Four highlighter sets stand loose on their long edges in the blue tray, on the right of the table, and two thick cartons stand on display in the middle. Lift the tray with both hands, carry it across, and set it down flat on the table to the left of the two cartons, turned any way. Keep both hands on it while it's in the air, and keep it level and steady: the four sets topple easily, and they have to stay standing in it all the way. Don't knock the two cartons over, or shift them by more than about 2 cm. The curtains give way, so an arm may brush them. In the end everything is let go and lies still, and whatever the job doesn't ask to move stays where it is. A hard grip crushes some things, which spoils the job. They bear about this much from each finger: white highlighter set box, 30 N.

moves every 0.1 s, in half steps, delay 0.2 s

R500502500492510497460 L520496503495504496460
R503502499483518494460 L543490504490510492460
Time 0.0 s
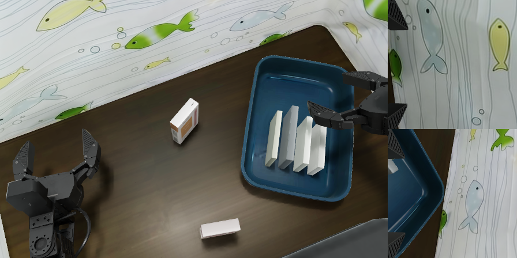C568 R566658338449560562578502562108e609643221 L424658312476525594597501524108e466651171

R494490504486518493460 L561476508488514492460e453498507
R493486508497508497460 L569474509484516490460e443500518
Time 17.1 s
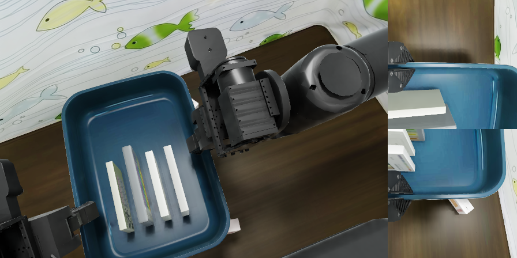C568 R499643297481598508594516530006e592586315 L449643267505594533594485530006e399582172

R457504489500494500494e456472506 L462502481500494500495
R462516489500496500494e459472503 L463514483500494500495
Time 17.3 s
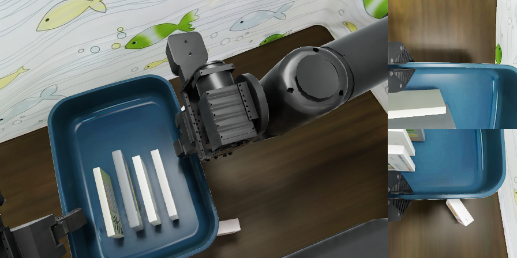C568 R492643296481598508593516533006e585585316 L443643264504594533593485532006e401582166

R450526485501494498494 L452524479
R440534477499494497494 L445532470498494499495e528484455
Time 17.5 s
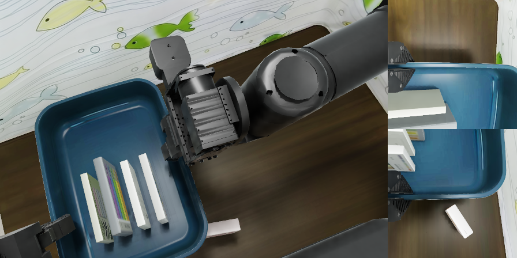C568 R488644295480598507592516534006e580583316 L439644262503594534593485534006e404582162

R465524484 L467522480e517484474
R474536485 L472532482
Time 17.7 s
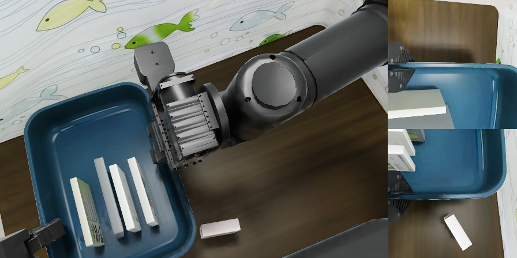C568 R482646293480598507592516536006e575582316 L434646260503594534592484536006e406582158

R465552484500498500494e460508493 L465550484500498500495
R461564478e453514490 L462562476
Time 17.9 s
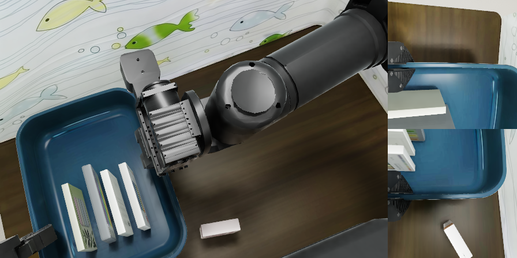C568 R478648292480598507592516537006e570583316 L431648258502594534592485537006e408581155

R479540487 L480536485
R489546490 L489542490
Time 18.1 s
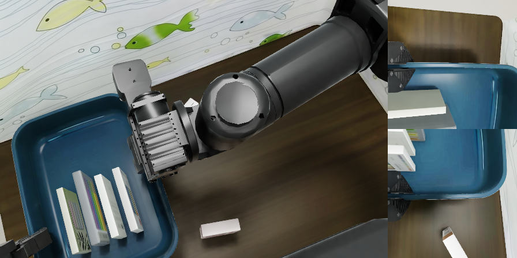C568 R473655290480598507591516538006e565584315 L426655256501594535592485537006e409581153

R490564492 L487562494
R492572487 L492568487
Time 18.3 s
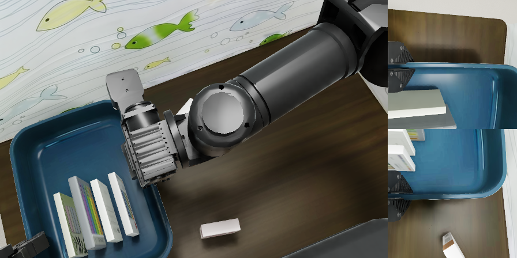C568 R472657290480598507591516538006e563586315 L425657255501594535592485537006e410581152

R499562489 L497560490e493492508
R504552495 L502550494e492490512
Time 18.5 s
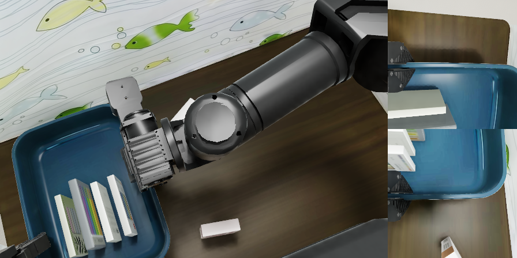C568 R470663290480598507591516538006e562588314 L423664255501594535592485537006e410582152

R504546493 L504542495
R504538495 L502534494
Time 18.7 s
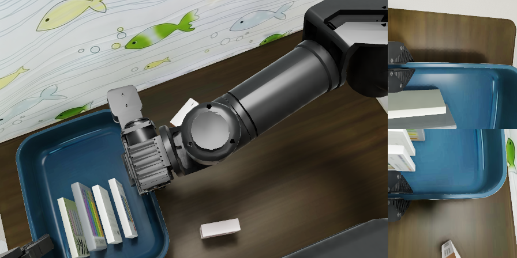C568 R470669289480598507591516538006e561590313 L423669255501594535592485537006e409581153

R504524495 L501522496
R506520496 L503518497
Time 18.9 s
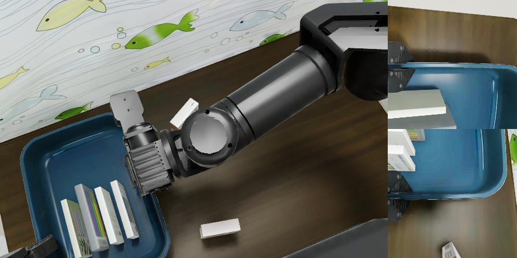C568 R470672289480598507591516538006e560592313 L423672254501594534592485537006e409581154

R503520497 L503518499
R503522497 L501520498
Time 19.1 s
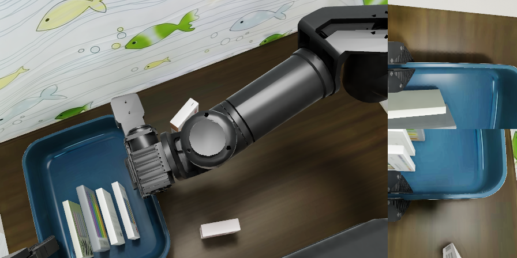C568 R470674289480598507591516538006e560593313 L423674254501594534591485537006e408581154

R503520497 L501518498
R504520495 L501516496
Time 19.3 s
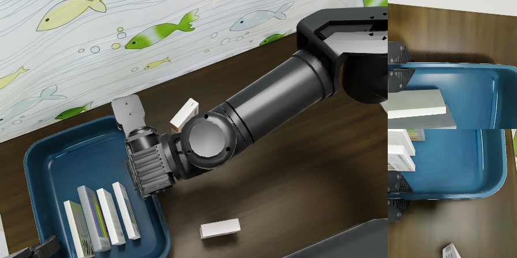C568 R470676289480598507591516538006e560594312 L423676254501594534591485537006e408581155

R504520495 L501516496
R505518498 L503514499
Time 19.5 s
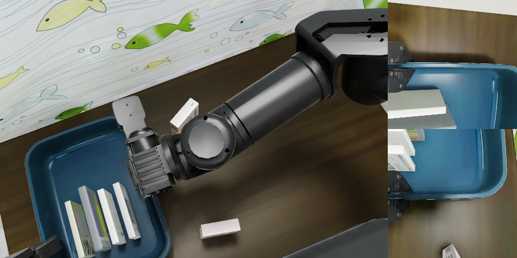C568 R470677289480598507591516538006e560594312 L423677254501594534591485537006e408582155

R505512498 L503510499
R503508497 L501506498
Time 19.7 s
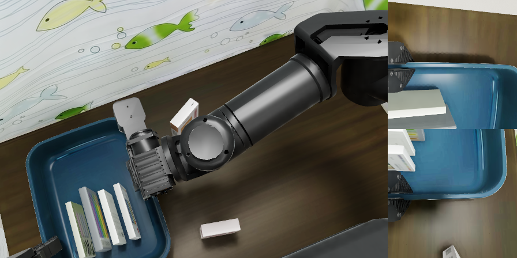C568 R470678289480598507591516538006e560595312 L423678254501594534591485538006e407582156

R503506497 L501504498
R503506497
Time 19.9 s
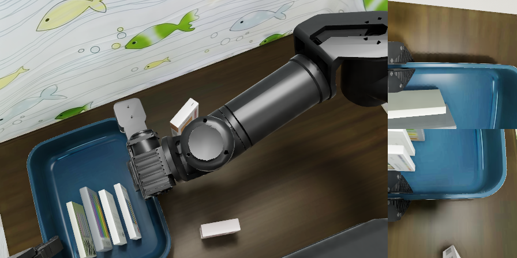C568 R470679289480598507591516538006e560595312 L423679254502594534591485538006e407582156

R503506497
R503504497
R503502499
R503502499
R503502499
R503502499
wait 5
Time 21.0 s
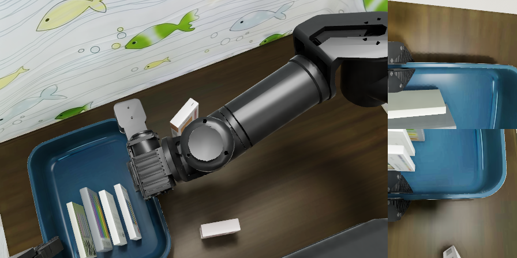C568 R470679289480598507591516538006e560595312 L423679254502594534591485538006e407582156

hold
R503502499500500500525 L500500500500500500525
R503502499500500500525 L500500500500500500525
R501498498500500500521 L501498498500500500521
R494492498499498502508 L501498498500500500508
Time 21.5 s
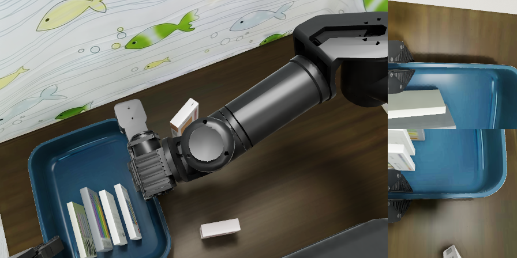C568 R471680289481598507591515538015e560595312 L423679254502594534591485538015e407582156

R496476501 L498480499
R501460504 L496460499
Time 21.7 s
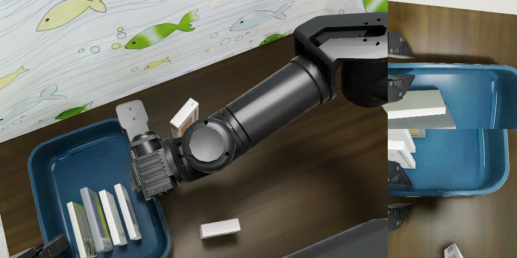C568 R471680289481598507591515538028e560595312 L423679254502594534591485538028e407582156

R506430506 L490430505
R510412508 L491412508501498504500
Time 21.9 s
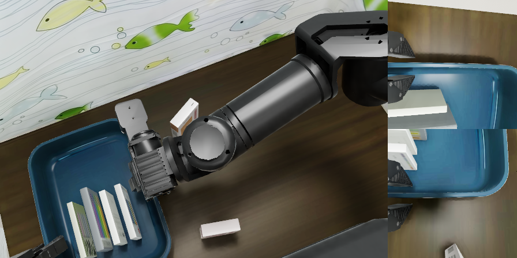C568 R471677289481598506591515538029e561594313 L423676253502594533591484538029e408581154

R518402515 L507418534502494520500
R530404519 L527434556500492532500
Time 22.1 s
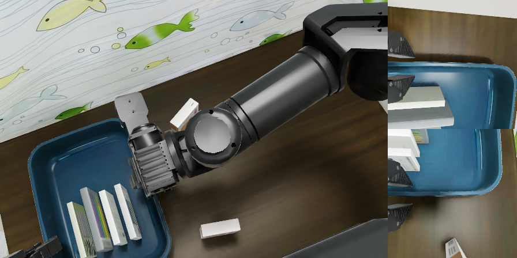C568 R472671289481598506591515538029e562591314 L422670253502595533591485539029e409581154

R541426523 L551452560500498525500
R547448524 L549464555500498519500
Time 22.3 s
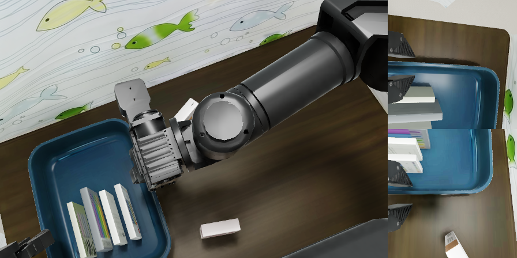C568 R475662290481598506591515538029e566587315 L422662257491594532590494543029e407580156

R552460522 L544468549498496518500
R551462524 L546468552498498518500
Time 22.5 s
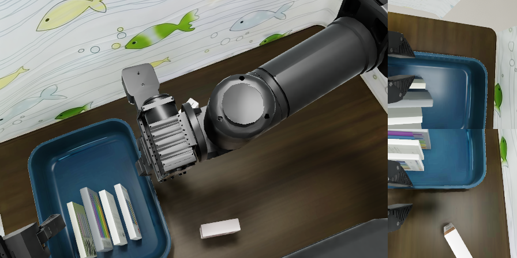C568 R480655292481598506591516538029e571584316 L426658263482593531590502544029e402582165

R553462525 L545470554499498516500
R555464525 L543470553500496517500
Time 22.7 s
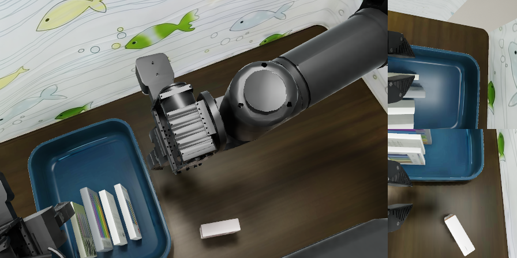C568 R485652294481598506591516538029e578582316 L430654268475592530588509546029e398584176

R555464525 L541468552500496517500
R555464525 L539466552497496520500
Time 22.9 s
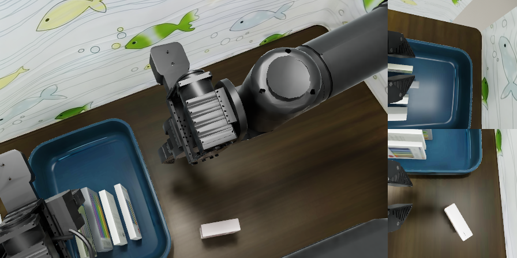C568 R491648296481598506591516538029e584580316 L435651274469590529587515548029e395584189

R553464525 L529464552498494525500e542352662
R553466525 L520462551500496525500
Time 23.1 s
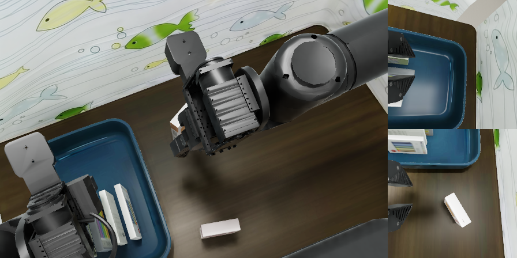C568 R498644299481598506591516538029e592578315 L442648280463589527585520549029e396574208

R547468523 L525470544500496519500
R540472520 L524474540501496515500e566430584
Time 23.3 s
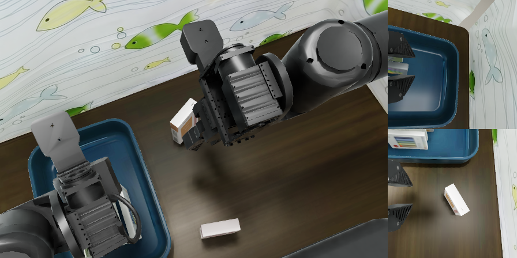C568 R502642301481598506591516538029e597577314 L443645284456586526582526550029e400564220

R533476515 L520478534500498513500e559442563
R520484511 L509486522499498508500
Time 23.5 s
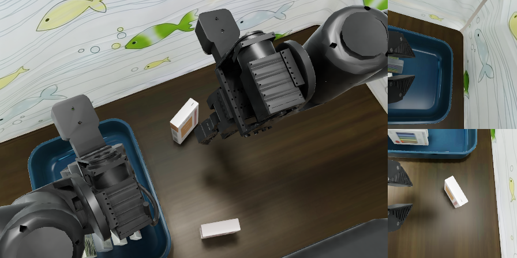C568 R507639303481598506591516538029e603576313 L446643288451583525580531551029e407556230

R514488509 L508488520500498506500
R516488508 L511488517500498506500e540462524
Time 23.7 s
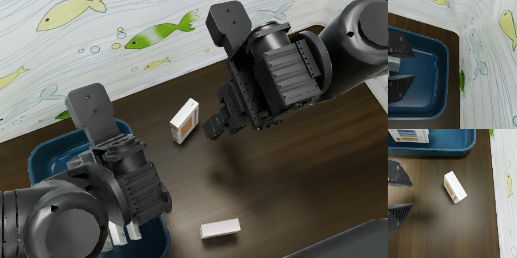C568 R510637304480598506591516538029e606575312 L448641291448582525578535552029e412551236

R516486508 L514490515e545456524
R513488506 L503486516502498505500
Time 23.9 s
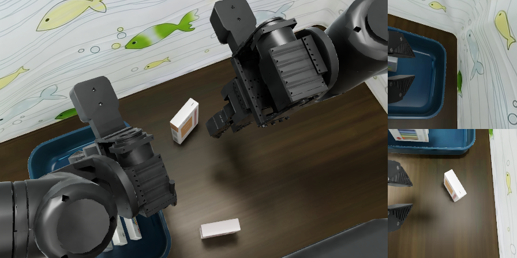C568 R511637305480598506591516538029e608575311 L449640293446581524577536552029e415549239

R511490506 L502490513501498504500
R511492506e510482495 L505494510501498504500e533472514
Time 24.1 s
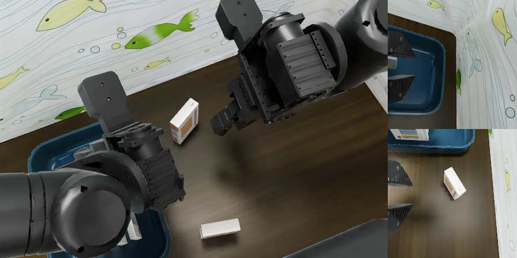C568 R513635306480598506591516538029e609574310 L450639294445580524577537552029e419545241

R509492505e510482495 L508494509501500504500e538468513
R511490506 L503490510500500506500
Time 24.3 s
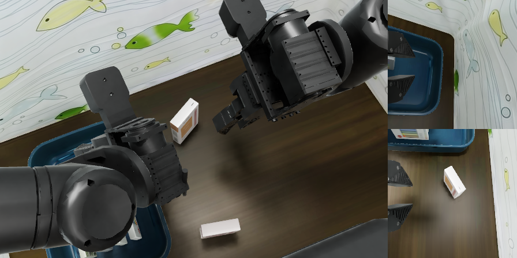C568 R514635306480598506591516538029e611573309 L451639296444579523576538553029e422543243

R506494502 L502494507
R502496501 L501496504
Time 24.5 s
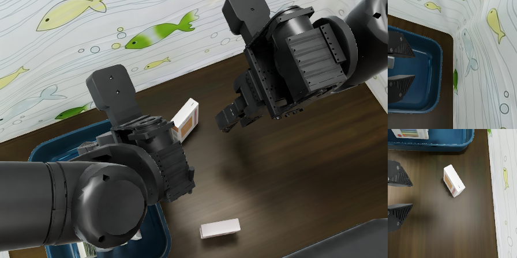C568 R515634307480598506591516538029e612572309 L452638296442578524575540553029e425541244

hold
Le506492500
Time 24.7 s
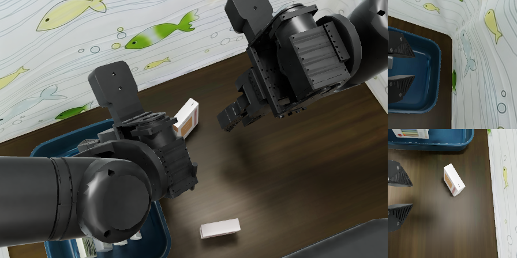C568 R516634307480598506591516538029e612572309 L452638297441578523575540553029e426540244

Le506492500
hold
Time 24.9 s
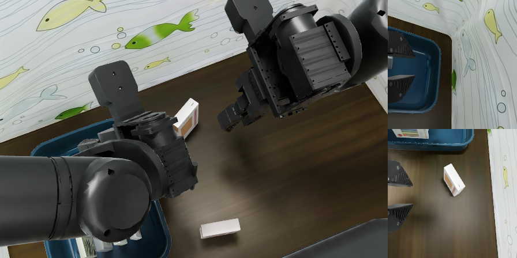C568 R516634307480598506591516538029e612572309 L452638297442578523575540553029e426540244

hold
hold
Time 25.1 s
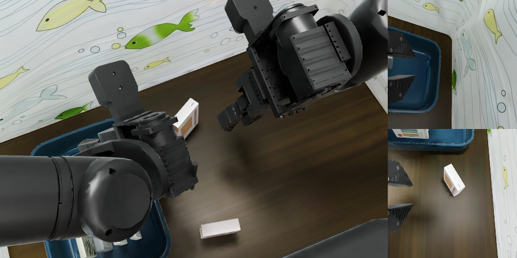C568 R516634307480598506591516538029e612572309 L452637297441578523575540553029e426540244

hold
hold
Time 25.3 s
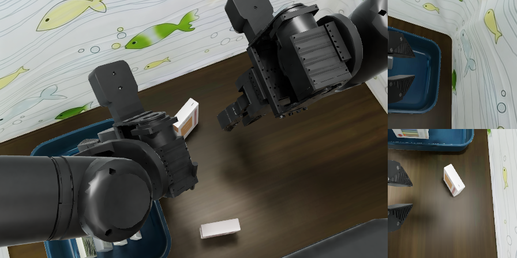C568 R516634307480598506591516538029e612572309 L452637297441578523575540553029e426540244

hold
hold
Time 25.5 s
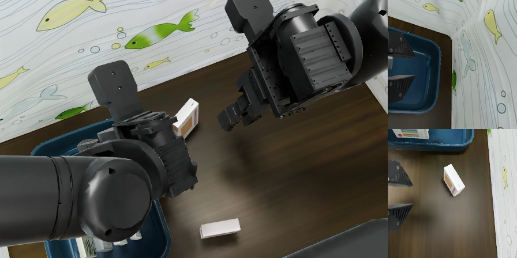C568 R516634307480598506591516538029e612572309 L452637297441578523574540553029e426539244

hold
hold
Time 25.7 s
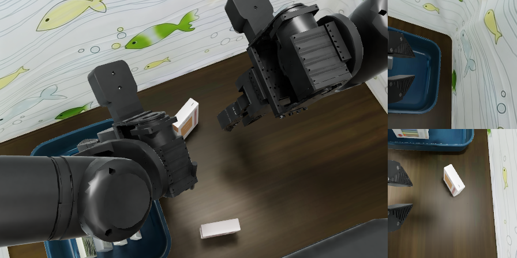C568 R516634307480598506591516538029e612572309 L452637297441578523574540553029e427539244

hold
hold
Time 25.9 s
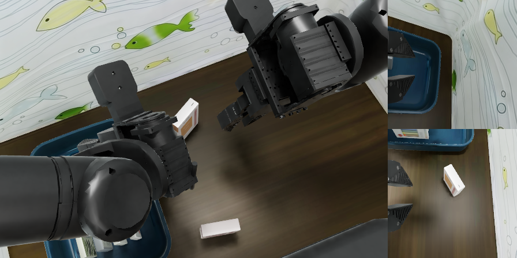C568 R516634307480598506591516538029e612572309 L452637297441578523574540553029e427539244

hold
hold
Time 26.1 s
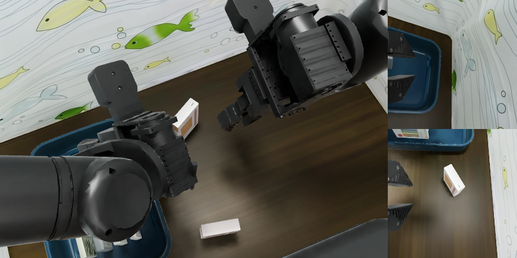C568 R516634307480598506591516538029e612572309 L452637297441578523574540553029e427539244

done
